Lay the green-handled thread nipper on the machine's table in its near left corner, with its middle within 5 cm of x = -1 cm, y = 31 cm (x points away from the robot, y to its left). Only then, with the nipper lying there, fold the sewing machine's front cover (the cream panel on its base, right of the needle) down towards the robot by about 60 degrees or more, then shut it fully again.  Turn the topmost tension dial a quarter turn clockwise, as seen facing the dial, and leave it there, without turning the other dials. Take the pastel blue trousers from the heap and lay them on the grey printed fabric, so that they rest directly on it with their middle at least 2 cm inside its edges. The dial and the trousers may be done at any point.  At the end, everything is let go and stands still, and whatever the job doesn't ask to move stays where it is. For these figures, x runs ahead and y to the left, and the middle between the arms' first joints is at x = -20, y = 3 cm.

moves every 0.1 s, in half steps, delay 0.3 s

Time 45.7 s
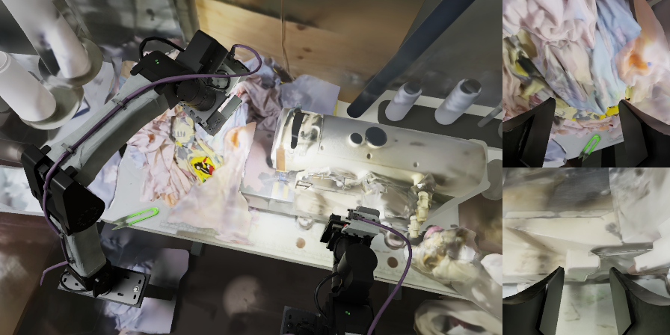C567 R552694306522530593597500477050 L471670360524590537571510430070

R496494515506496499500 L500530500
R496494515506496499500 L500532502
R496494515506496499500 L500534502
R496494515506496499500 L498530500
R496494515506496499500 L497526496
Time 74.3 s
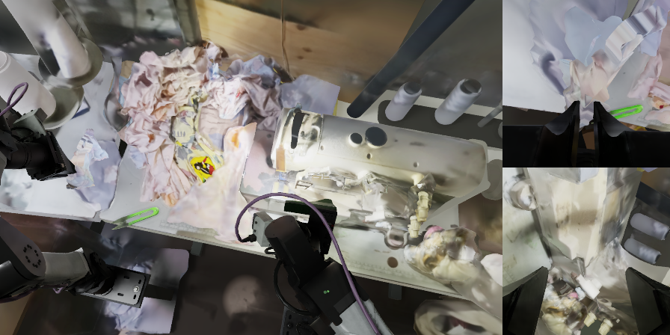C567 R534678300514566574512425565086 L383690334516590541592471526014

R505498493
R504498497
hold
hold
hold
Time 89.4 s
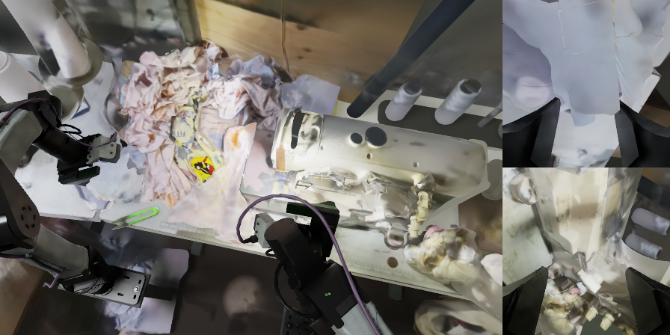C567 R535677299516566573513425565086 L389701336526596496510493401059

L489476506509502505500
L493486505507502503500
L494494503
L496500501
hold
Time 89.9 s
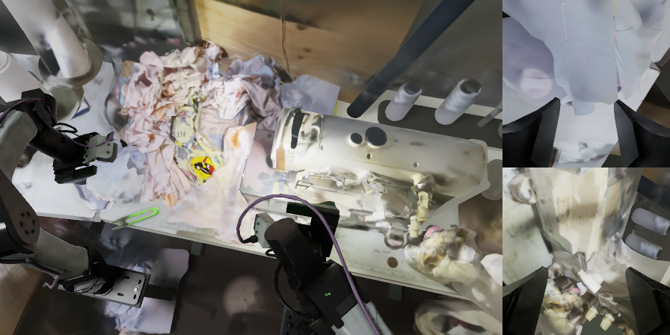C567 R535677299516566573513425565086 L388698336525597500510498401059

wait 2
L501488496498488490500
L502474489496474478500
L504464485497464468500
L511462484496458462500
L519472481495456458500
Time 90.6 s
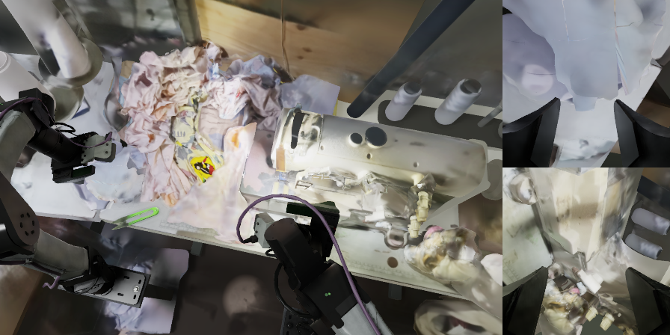C567 R535677299516566573513425565086 L386696336526597501513498401059

L523476480495456458500
L523482480495454458500
L523486482497454458500
L523490480496454456493
L526496475496454456493
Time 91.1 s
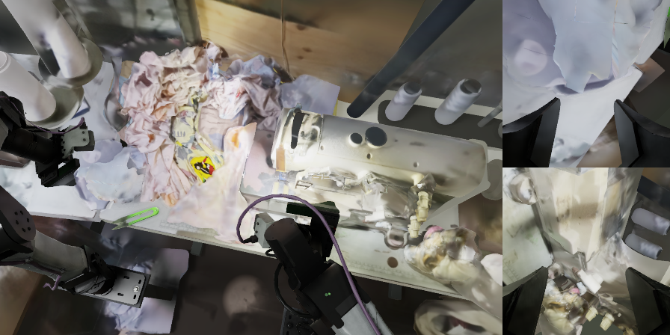C567 R535677299516566573513425565086 L384691332542590509537492407059

L529502469494456454494
L531504468492456453500
L528504473494456454500
L528504475494454454500
L529506479496454454495
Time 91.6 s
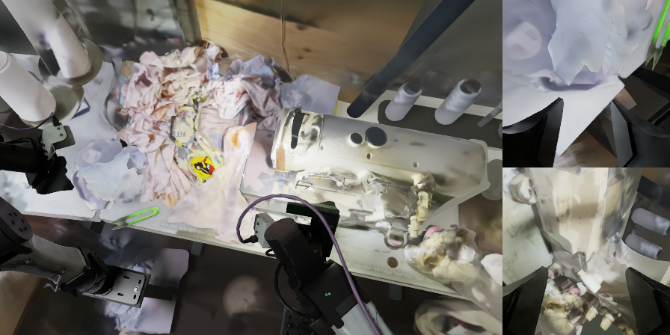C567 R535677299516566573513425565086 L383690328554581522558483421051

L528508483498454454495
L525512492498456456495
L522514498501460459500
L517512507502468467500
L515514507501470469500
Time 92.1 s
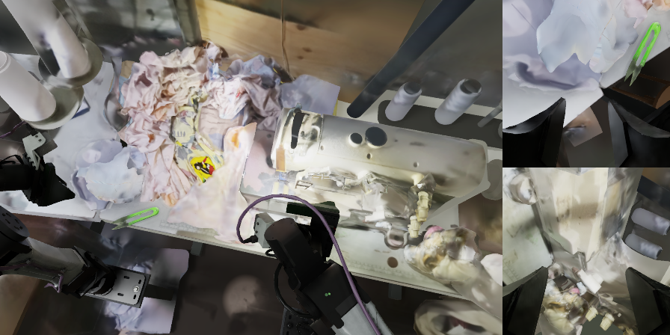C567 R535677299516566573513425565086 L383693322562570535572466440046

L514516508499472472500
L515518504497472470500
L515520504497474472500
L513516506500480476500
L514514508501486480500
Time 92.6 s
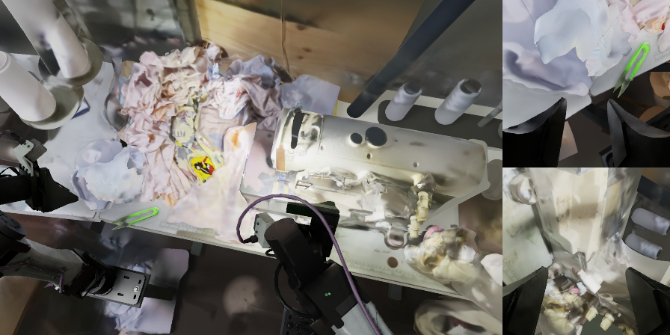C567 R535677299516566573513425565086 L384694320563563545577457452045

L512510510501490482500
L514510510499492482500
L514510508499492482500
L514510508499492484500
L511508506500494486500
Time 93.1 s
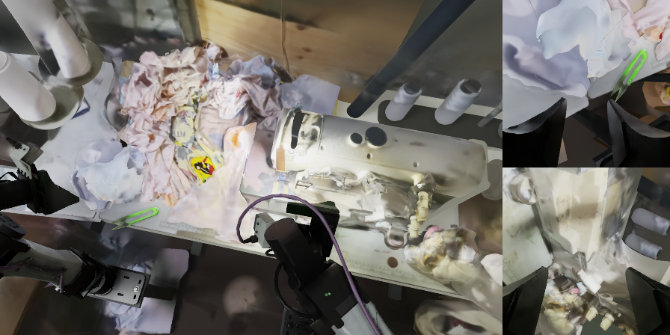C567 R535677299516566573513425565086 L384695320563561548577455456045

L507504505501496492500
L503500504
hold
hold
hold
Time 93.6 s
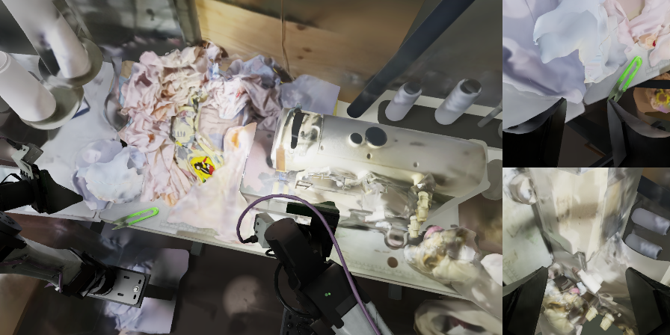C567 R535677299516566573513425565086 L386696321566556550575449459045

hold
L507510507500500502500
L515520514503500506500
L523524516503500506500
L526520522505502505500
L519510525507500507500
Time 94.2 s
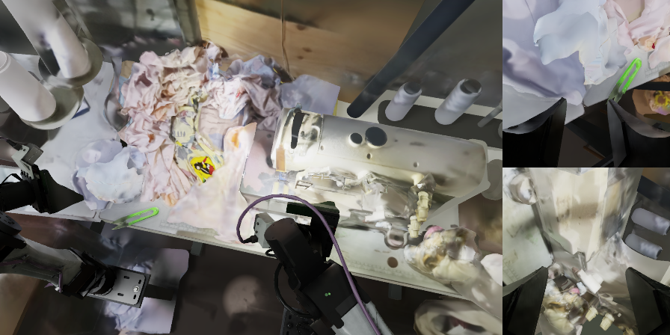C567 R535677299516566573513425565086 L387698321566556551575448460045

L513506526508500509500
L510504525508500509500
L510504525508500509500
L512504524507500507500
L514502524505500505500
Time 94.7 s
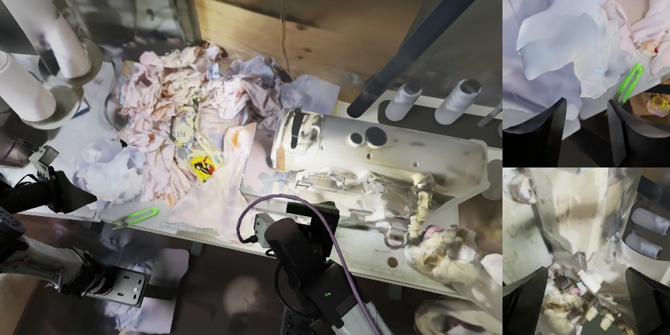C567 R535677299516566573513425565086 L392703323566556550575447460045

L509498519505500505500
L504494511505500505500
L499492508505500507460
L499492508505502507460
L499492506505502507474
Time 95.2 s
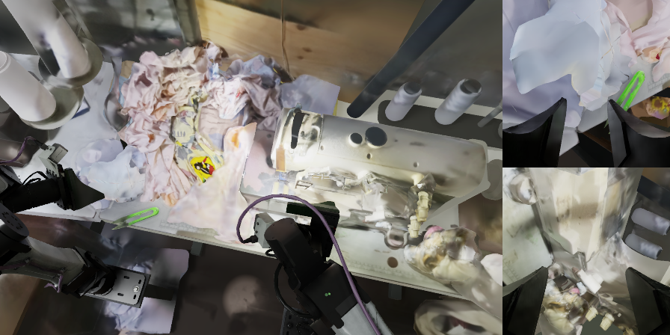C567 R535677299516566573513425565086 L395705325566556550575446462045

L499492506505504507500
L499492506505504507500
L499492506505502505500
L497496505505502505500
L496498503
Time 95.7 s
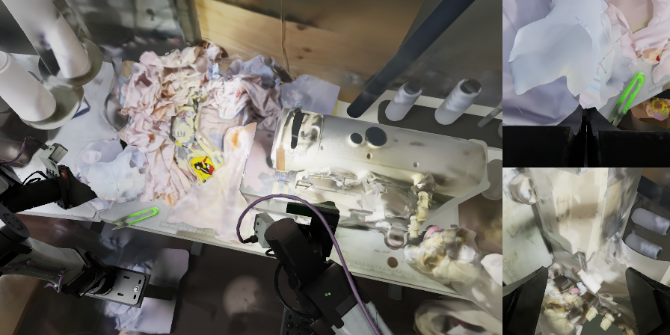C567 R535677299516566573513425565086 L395704325566556550575447461000

L498488502500500500500
L499476504
L499466506
L497458509
L495454507
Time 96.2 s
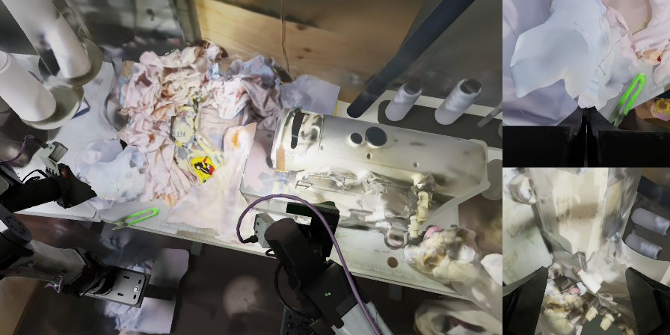C567 R535677299516566573513425565086 L395703326565556551576449460000

L497454507495500495500
L497454507495500495500
L497454507
L500466502
L504476499
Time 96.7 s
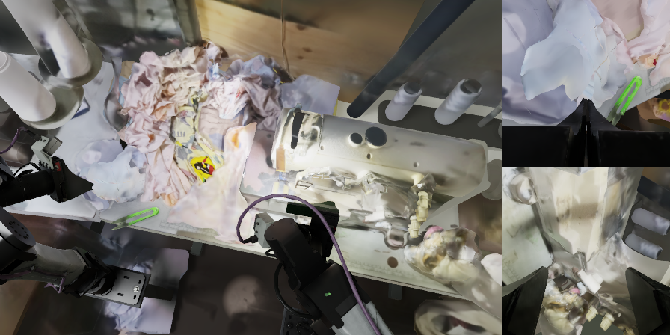C567 R535677299516566573513425565086 L393697329564557552577451458000

L507486495495500497500
L506486497
L502488498
L502490498
L500492498
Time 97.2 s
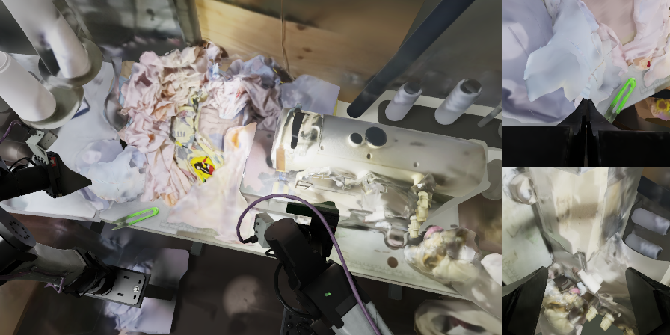C567 R535677299516566573513425565086 L393694329565557551576451458000

L500494498
hold
hold
hold
hold
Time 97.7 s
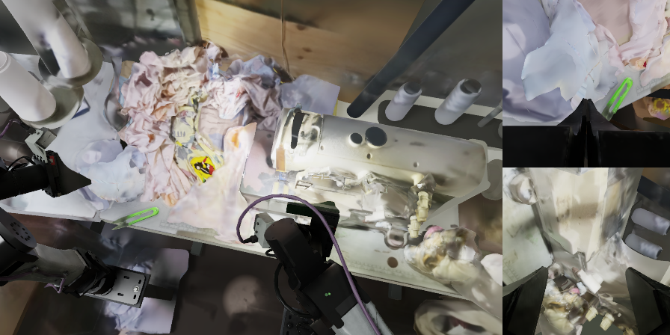C567 R535677299516566573513425565086 L394693329565556550576449459000

hold
L491504483498500498518
L485508470498500498518
L486508468498500498515
L485518472500502500517
L490526475500504502516
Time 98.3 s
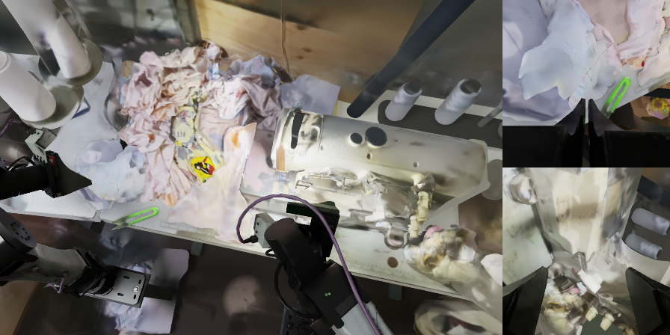C567 R535677299516566573513425565086 L392692327565556551576448461018

L488532478500504502510
L494532479
L503536479496504499508
L509538480493504497508
L511542480493504495505
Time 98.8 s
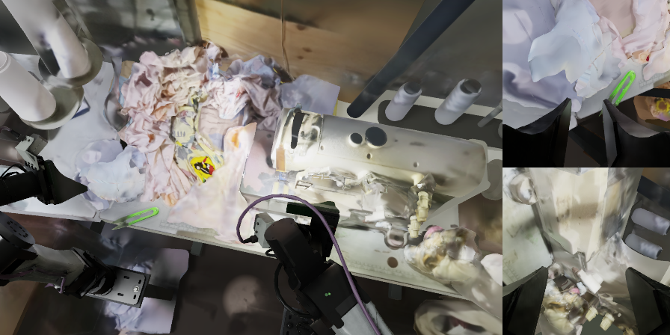C567 R535677299516566573513425565086 L389693325563556553577451459034

L509542482495504497500
L506542485
L502536487
L499532492
L499528492
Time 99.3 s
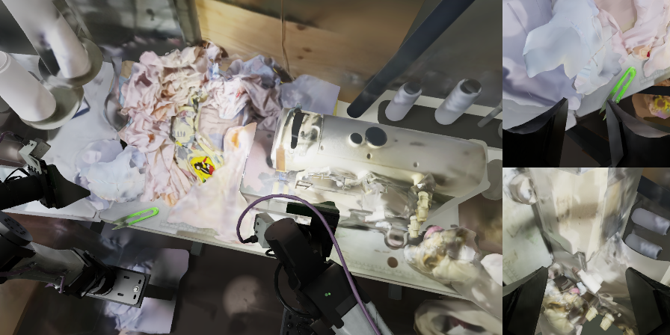C567 R535677299516566573513425565086 L391695323565556551576449459042

L501528492
L501528492
L500528490
L501522492
L497512496
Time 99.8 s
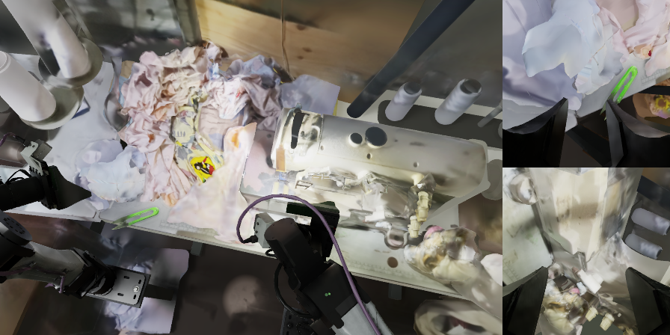C567 R535677299516566573513425565086 L391697323565556551576449459042

L498506500
L500502500
hold
hold
hold
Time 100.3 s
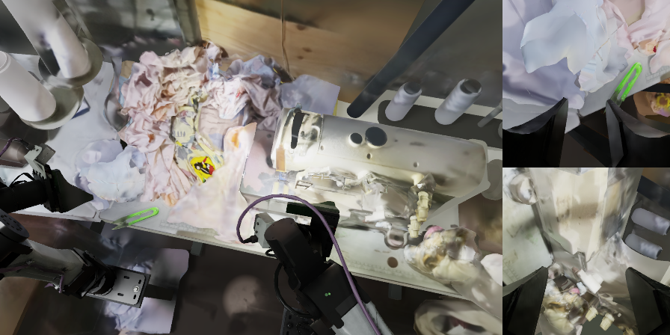C567 R535677299516566573513425565086 L391699322565556551576450459042

L505502505
L506506511500500500500
L511510514
L515510516
L519508517
L518506519
L516504520
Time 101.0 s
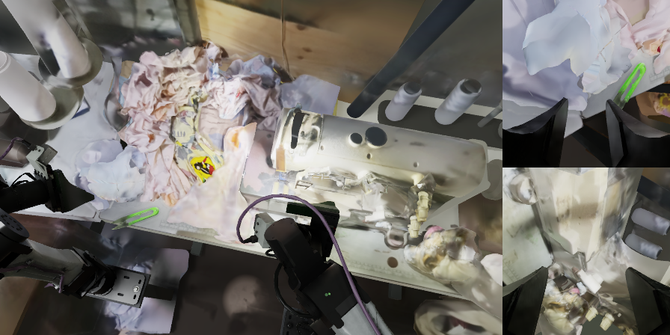C567 R535677299516566573513425565086 L392702323565557550576450458042

L514502522
L511498518
L513496518
L517494515
L517492515504496497500
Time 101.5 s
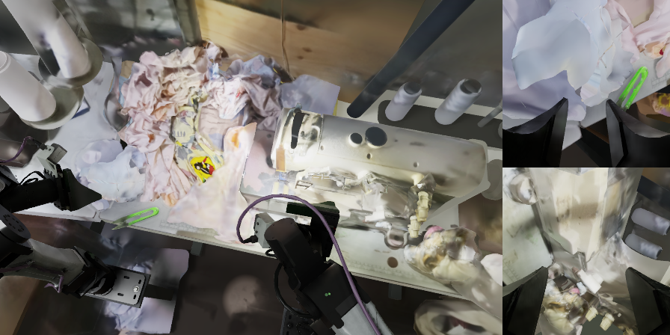C567 R535677299516566573513425565086 L394704325565558549576449459042

L513488514
L506484513506496497500
L506484513506498497500
L506482513506498499500
L506482513506498499500
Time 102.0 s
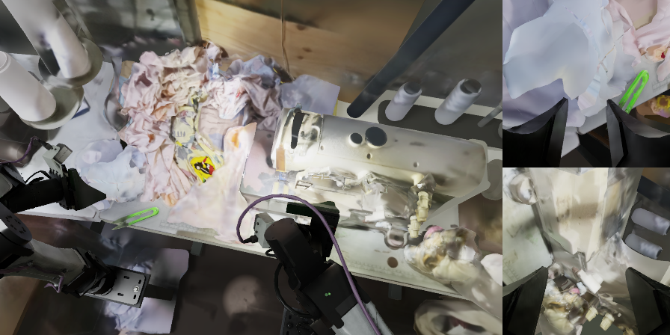C567 R535677299516566573513425565086 L396706325565558549576448460042

L506484511506500499500
L503488508
L503494504
L500496502
hold
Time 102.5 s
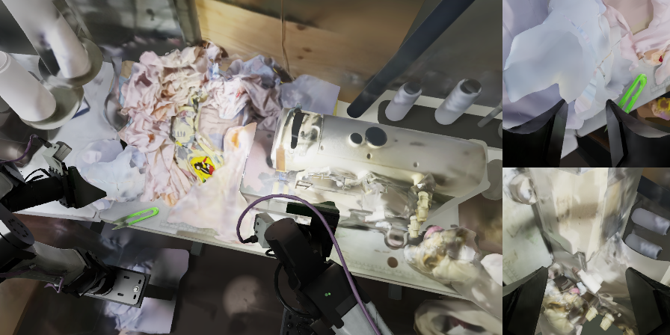C567 R535677299516566573513425565086 L396704326565557550576449460042

hold
hold
L498498500500500500478
L498498500500500500478
L498498502500500500487
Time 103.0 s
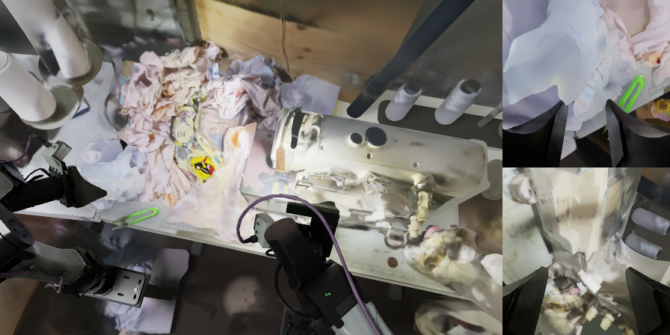C567 R535677299516566573513425565086 L397704326565557551576449460042

L498500500
L498498500
L498500500
L498498502
L498500500
L500500500
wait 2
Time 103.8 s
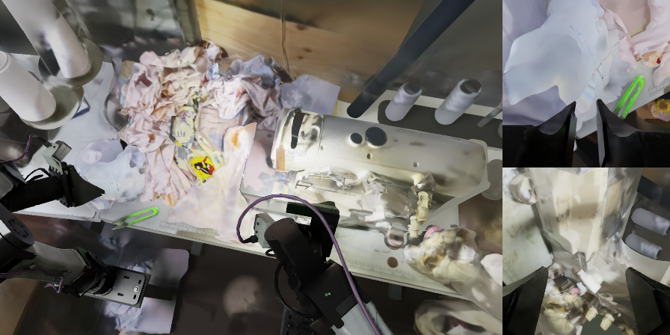C567 R535677299516566573513425565086 L396704327565557551576449460020

L502500500500500500512
L502500500500500500512
L502500498500500500507
L502500498
L502500500
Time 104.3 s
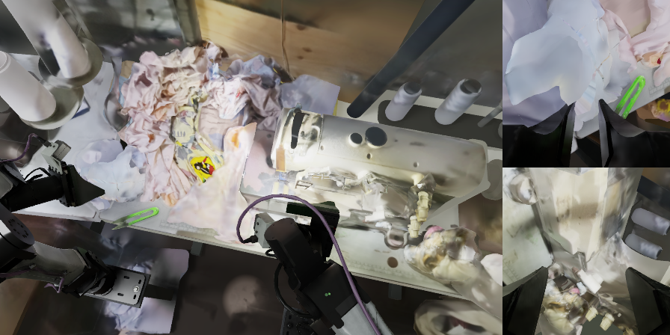C567 R535677299516566573513425565086 L396704327565557551576449459032

L502500500
L502504502
L505508505
L509512507
L512516508
L513518506
L513518506
L509514505
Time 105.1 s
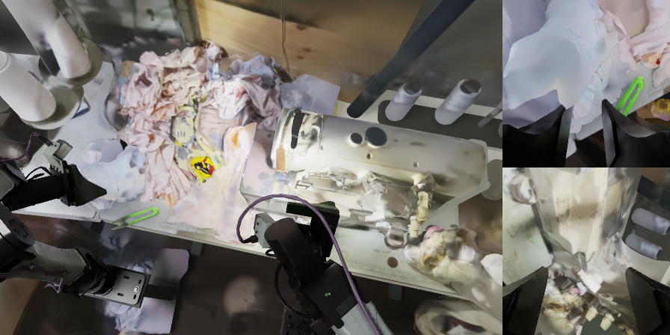C567 R535677299516566573513425565086 L398704327566557550575449459032

L506510501
L502510500500498502487
L502510500500498502487
L502510500500500500492
L502510500
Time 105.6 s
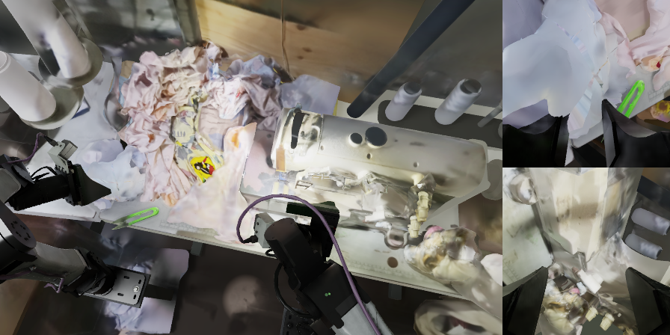C567 R535677299516566573513425565086 L399705328565556551576449459024

L500508500
L500506500
L500504500
L500504500
hold
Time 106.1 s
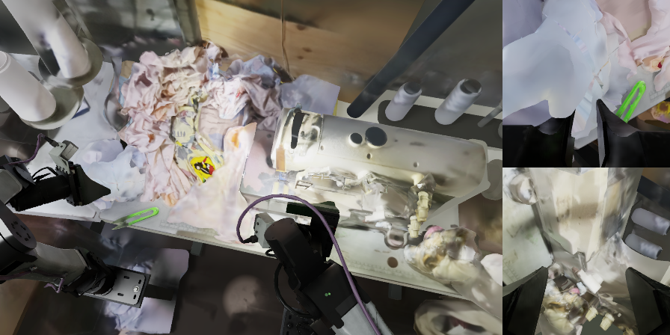C567 R535677299516566573513425565086 L399706328565556551576449459020

hold
hold
hold
hold
hold
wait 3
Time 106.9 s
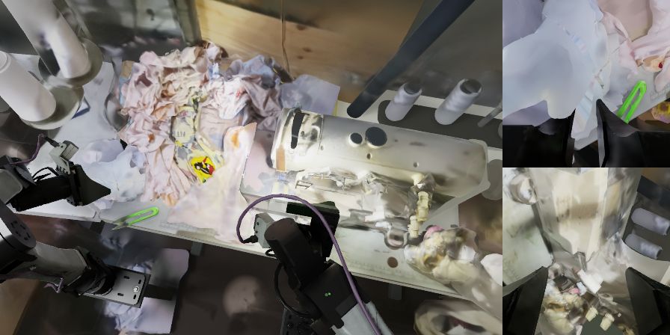C567 R535677299516566573513425565086 L399706328565556551576449459020

hold
hold
L500500498498500502491
L500500498498500502491
L500500498498500500493
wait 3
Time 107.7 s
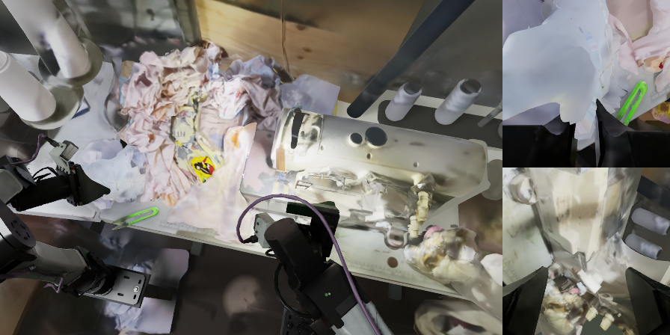C567 R535677299516566573513425565086 L399706328565556551576449459014

hold
hold
hold
hold
hold
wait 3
